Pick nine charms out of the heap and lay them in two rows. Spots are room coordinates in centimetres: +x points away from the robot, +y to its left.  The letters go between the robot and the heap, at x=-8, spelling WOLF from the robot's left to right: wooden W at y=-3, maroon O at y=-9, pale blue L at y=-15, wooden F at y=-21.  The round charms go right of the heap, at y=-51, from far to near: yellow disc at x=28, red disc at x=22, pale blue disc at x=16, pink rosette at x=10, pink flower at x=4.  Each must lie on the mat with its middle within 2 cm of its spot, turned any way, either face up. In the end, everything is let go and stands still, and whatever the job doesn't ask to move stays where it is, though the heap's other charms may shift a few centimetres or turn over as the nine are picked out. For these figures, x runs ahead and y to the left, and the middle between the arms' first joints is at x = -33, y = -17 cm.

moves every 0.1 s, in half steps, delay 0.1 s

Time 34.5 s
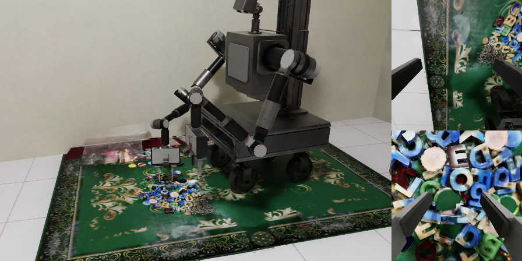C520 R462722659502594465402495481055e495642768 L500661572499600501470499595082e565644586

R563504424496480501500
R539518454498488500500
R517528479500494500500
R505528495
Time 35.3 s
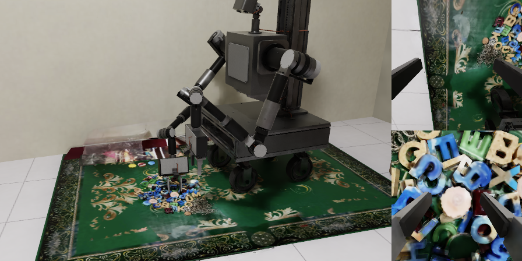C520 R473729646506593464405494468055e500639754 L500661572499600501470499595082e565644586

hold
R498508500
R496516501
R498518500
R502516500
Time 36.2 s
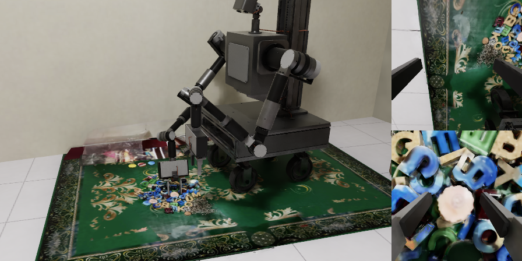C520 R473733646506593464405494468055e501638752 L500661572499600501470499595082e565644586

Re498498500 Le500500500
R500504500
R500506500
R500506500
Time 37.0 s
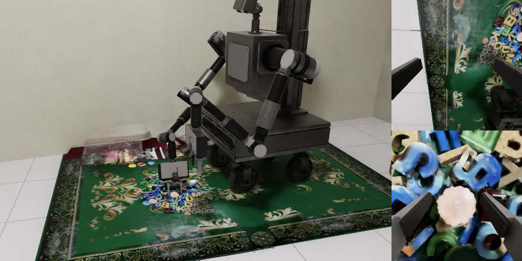C520 R473735645507593464405494468055e501638751 L500661572499600501470499595082e565644586

hold
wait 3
R500502500
R500504500
R500502500500500500514
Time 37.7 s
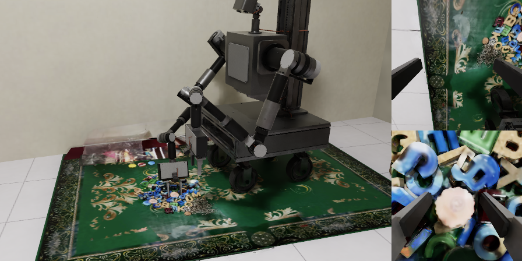C520 R473735645506593464405494468055e501637751 L500661572499600501470499595082e565644586

R500500500500500500514
hold
hold
hold
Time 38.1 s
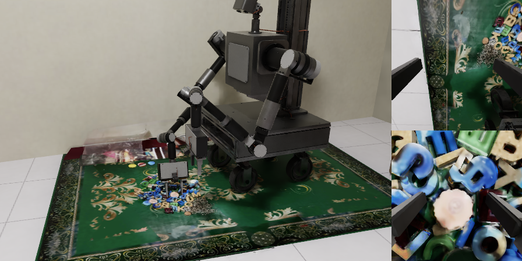C520 R473735644506593463405494468068e501637750 L500661572499600501470499595082e565644586

hold
R502500500500500500514
R500502500500500500514
R500492500
R500480500
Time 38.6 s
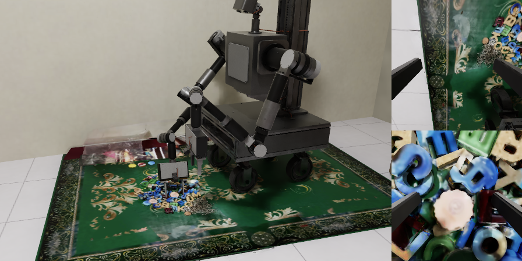C520 R473735644506593463405494468082e501637751 L500661572499600501470499595082e565644586

R500488500500500500472
R500496498500500500472
R500498498500500500495
hold
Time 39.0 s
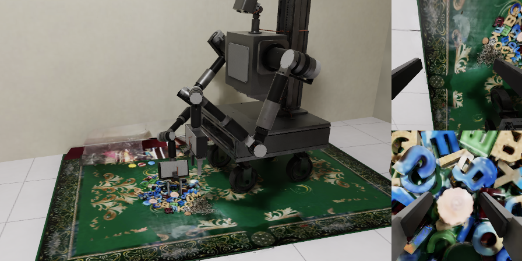C520 R473733645506593464406494468054e501638752 L500661572499600501470499595082e565644586

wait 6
R500504502
R499506504
R498506502
R500506500
R502504500
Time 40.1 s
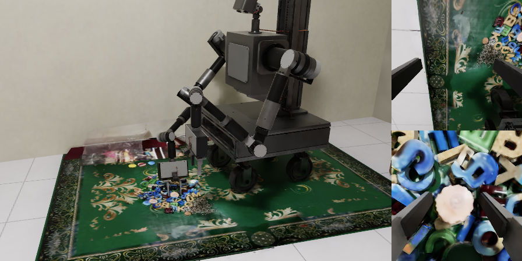C520 R472734646506593464405494468054e501638752 L500661572499600501470499595082e565644586

Re502502500 Le500500500
R500504500
R500506500
R500504500
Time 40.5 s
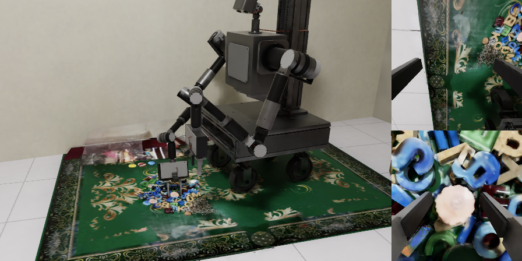C520 R473735645506593464406494468054e501638751 L500661572499600501470499595082e565644586

hold
hold
hold
hold
R496502501500500500507
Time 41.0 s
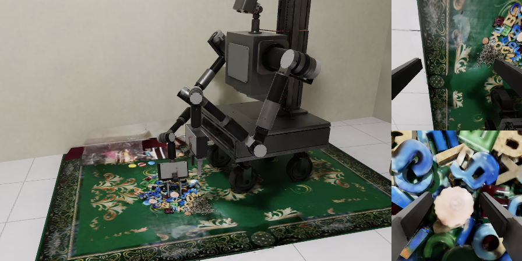C520 R473735645506593464406494468054e501637751 L500661572499600501470499595082e565644586

R494504499500500500507
R493502497500500500509
R491502497500500500508
R496492499
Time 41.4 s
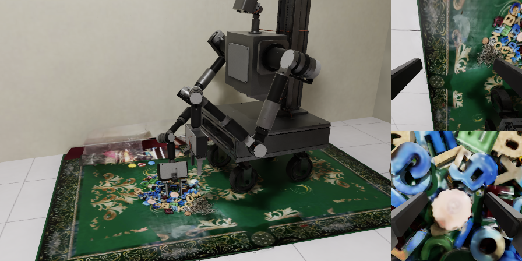C520 R472735644507593463406494467066e501637750 L500661572499600501470499595082e565644586

R498482502
R505490505500500500486
R513498504500500500486
R509502505
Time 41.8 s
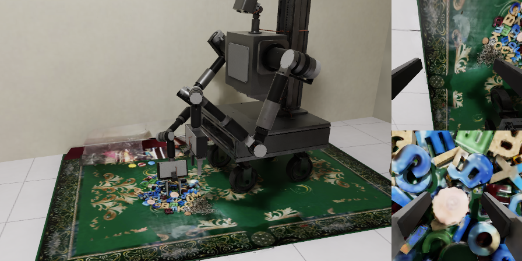C520 R472733645506593464406494467055e500637751 L500661572499600501470499595082e565644586

hold
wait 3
R500502500
R500504502
R500506502
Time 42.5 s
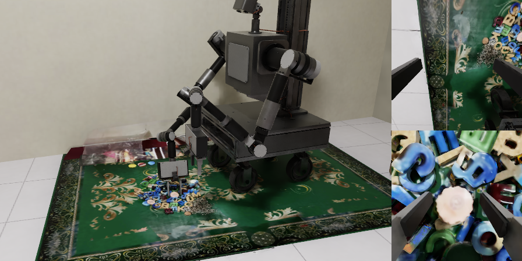C520 R473734645507593464406494467054e501638752 L500661572499600501470499595082e565644586

R502506500
Re502500500 Le500500500
R500504500
R500506500
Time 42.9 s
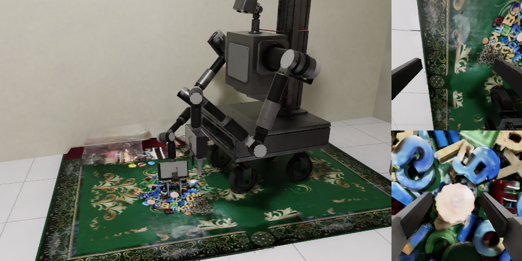C520 R472735646506593464406494468054e501638752 L500661572499600501470499595082e565644586

R500504500
R500502500
hold
hold
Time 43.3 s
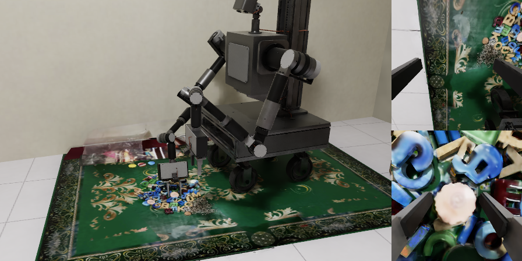C520 R473736646506593464406494468054e501638751 L500661572499600501470499595082e565644586

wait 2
R500500500500500500478
R500500500500500500478
R500500500500500500487
R500500500500500500487
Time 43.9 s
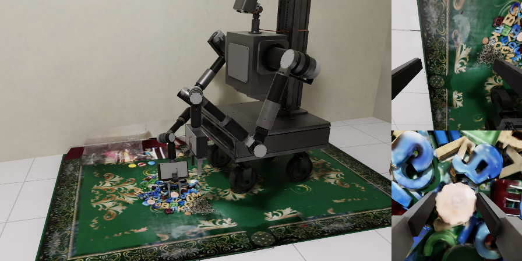C520 R473736646506593464406494468045e501638752 L500661572499600501470499595082e565644586

R500500500500500500487
R500488500
R500476500
R500466498
R498460500
R498468500
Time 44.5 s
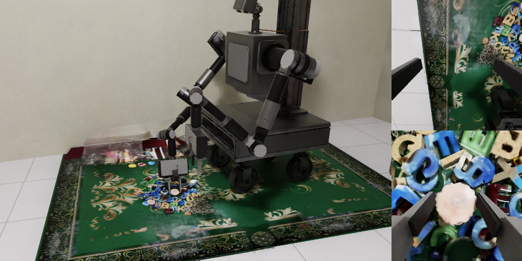C520 R473730645507593464406494467045e500638753 L500661572499600501470499595082e565644586

R498478500
R500490500
hold
hold
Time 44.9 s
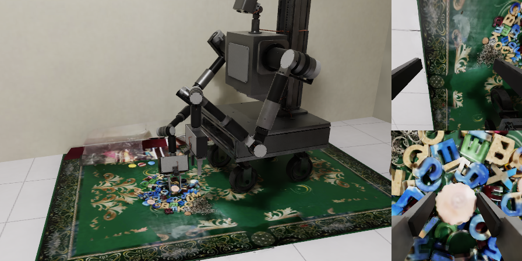C520 R474726646507593464406494467045e498639756 L500661572499600501470499595082e565644586

hold
R493500521502508500507
R488498540504514499500
R479500572506526497500
R473502599508540497500
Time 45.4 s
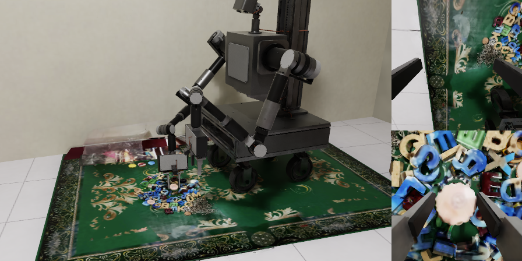C520 R471726652504594465403495475045e498641762 L500661572499600501470499595082e565644586

R467500614510554497500
R463502627512564496500
R466502623508568499500
R469502616506570499500
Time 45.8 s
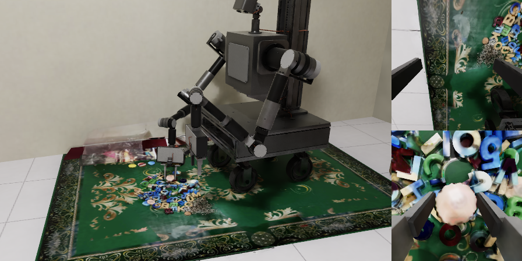C520 R464726677493596473402498519045e500649781 L500661572499600501470499595082e565644586

R471502614504570501500
R472502609503572504500
R472500607499572504500e557522556
R474500609497570507500
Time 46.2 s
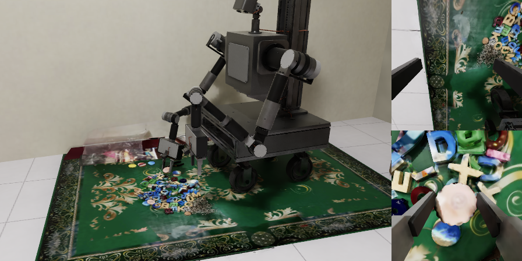C520 R457725701479596484427496568045e508654795 L500661572499600501470499595082e565644586

R474502611495570507500
R473500613491570509500
R472500620490568512500
R470502624490564512500
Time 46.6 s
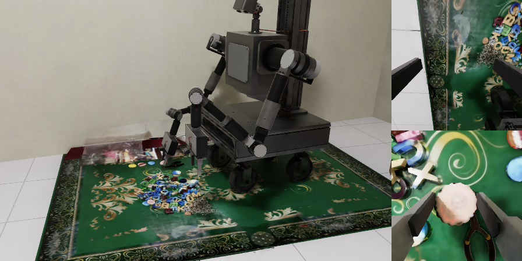C520 R450725726466594494474497596045e521657807 L500661572499600501470499595082e565644586

R471508618490554512500
R474514609489544510500
R486530569493528507500
R496544527499514504500
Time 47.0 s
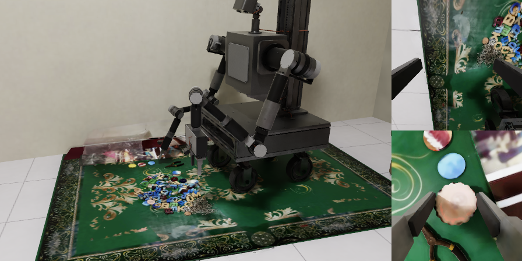C520 R443727749457590502512504599045e531657818 L500661572499600501470499595082e565644586

R501536506
R502524502
R500512500500500500514
R502502500500500500509
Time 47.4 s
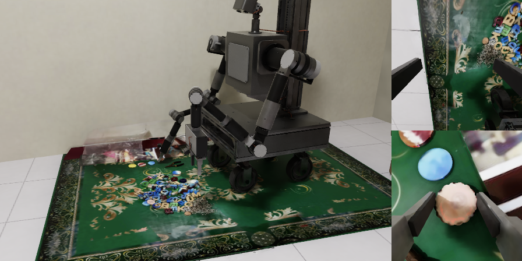C520 R443733752456590503516505599050e533657818 L500661572499600501470499595082e565644586

R502500500
hold
hold
hold
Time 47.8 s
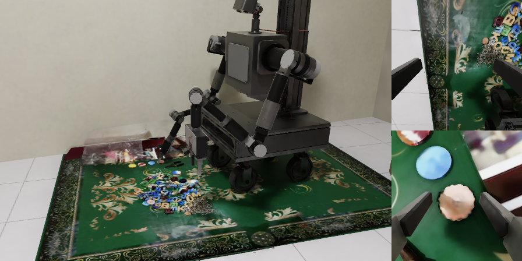C520 R443734752456590503516505599055e533657818 L500661572499600501470499595082e565644586

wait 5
R500480500 L489512510500500498460
R500458500 L477526520499500496460
R496444484508474485500 L461546534499502494477
R497440468518448471500 L448562546498502490491
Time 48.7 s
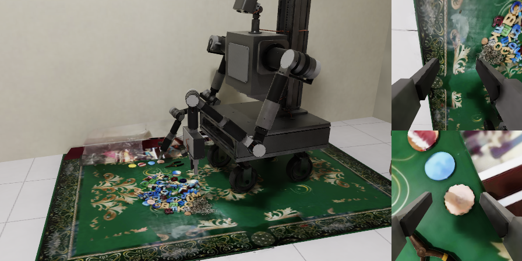C520 R445729750459591503512503599055e530657818 L497666575502600501470500595038e564644588

R490446461518440469500 L440572556498502484500
R485458458515436467500 L434576559497504482500
R485460456511436468500 L434578561499504480500
R487460453507436467500 L434578559499502480500
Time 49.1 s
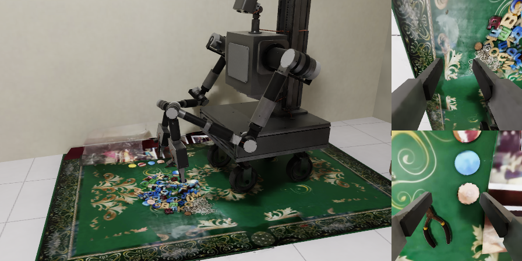C520 R444719743483599501465493593055e511653813 L484682586513599500472504596033e555641594

R490466459502452475500 L432574559497502482500
R489470465500468486500 L430574561497504482500
R495486481501484494500 L439564554498504486500
R497498496 L444554547498502490500e413406527
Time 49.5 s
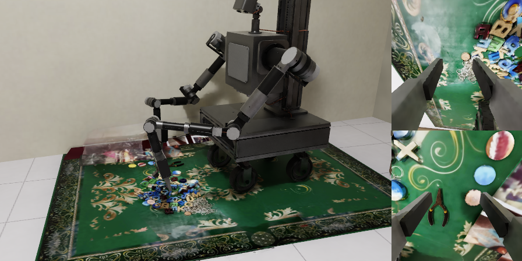C520 R443712735500600500436500577055e497649806 L469699599526596498475509596033e538629602

L462536532499500494500e432416516
L478520515497500494500
L489508506
L498498502
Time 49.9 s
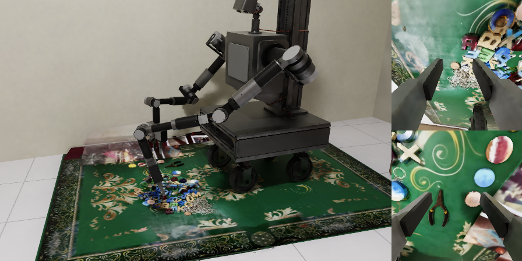C520 R442712734500600500435500576055e496648805 L462707606531595497475511596033e525614606

L496498503
L500500500
hold
hold
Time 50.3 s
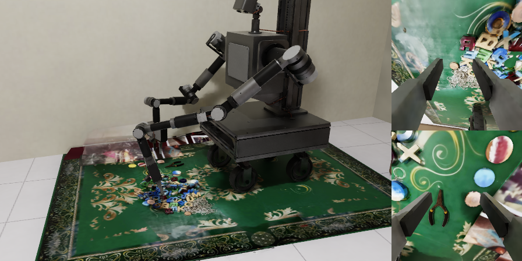C520 R442712734500600500435500576055e496648805 L461706606530595497475511596033e524612607

hold
hold
L497502494e502502498
L495504481498496502500e500500498
L494506462494490503500e501502496
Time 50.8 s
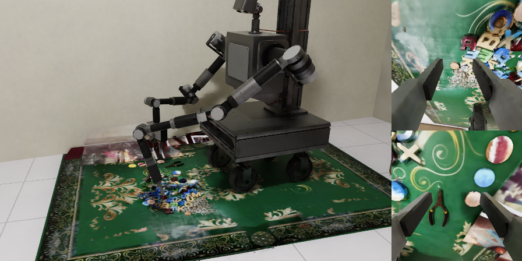C520 R442712734500600500435500576055e496648805 L462707605531595497475512596033e524612607

L493512453493486505500e497494496
L497516442491484505500e497492496
L499522439488482504500e491482495
L503526443488484504500e487474496
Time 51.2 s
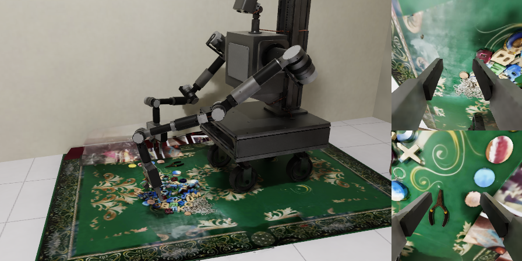C520 R442712734500600500435500576055e496648805 L460710593527596493464517592033e524611606

L510526444488486504500e492482501
L511530468492488503500e490478500
L513532490496494503500e489474496
L509534505499498504500e490476498
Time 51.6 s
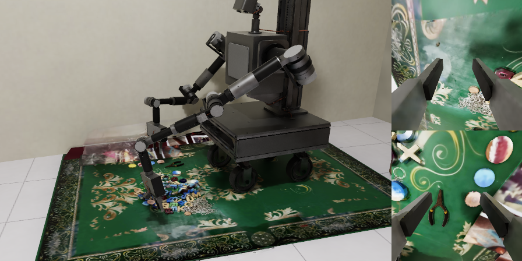C520 R442712734500600500435500576055e496648805 L462717583525596487456523587033e521605606

L500530526499502506500e490476502
L491524548501508508500e493480509
L481518572507510509500e493482509
L471510591510514511500e492478511
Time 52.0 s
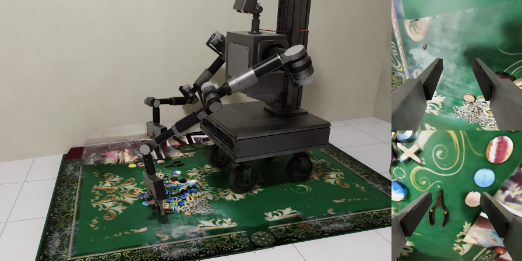C520 R442712734500600500435500576055e496648805 L461723590520597487457521588033e519600606

L460502599508516515500e491476507
L454492608511516517500e493476505
L454482610513516516500e493478505
L455476602513514516500e493478505
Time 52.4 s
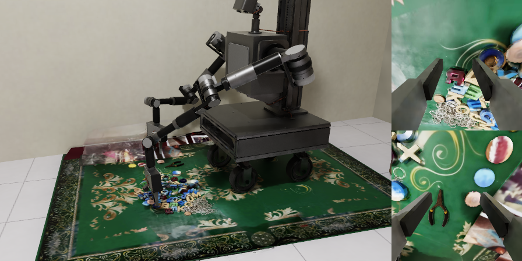C520 R442712734500600500435500576055e496648805 L452723612507599492467510594033e517595609

L461476587512512514500e495484507
L469478563507508509500e497490507
L483486537503504506500e499496506
L494496513e500496498
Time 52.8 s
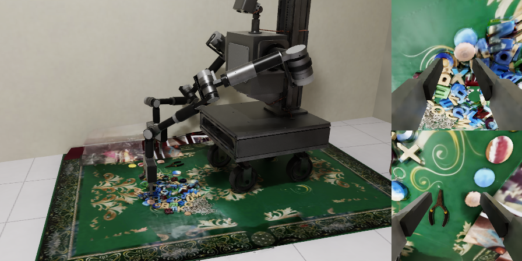C520 R442712734500600500435500576055e496648805 L444719628497600499473500596033e516592610

hold
hold
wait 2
L499520504490502514500
L497542509478502530500
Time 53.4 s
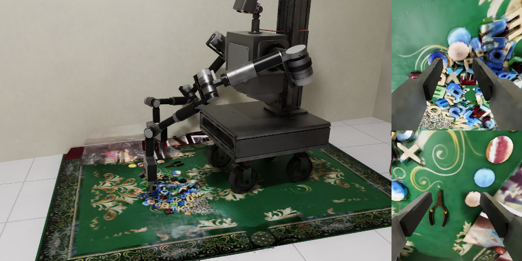C520 R442712734500600500435500576054e496648805 L443719630494600498474500596033e516592610

L501544504478504526500
L502542500481506519500
L503534508491502509500e515542506
L505528507e518546499
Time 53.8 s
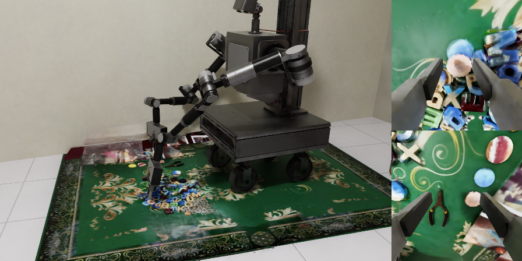C520 R442712734500600500435500576054e496648805 L442727631476596484474509596033e516593612

L505518509
L502506502
hold
hold
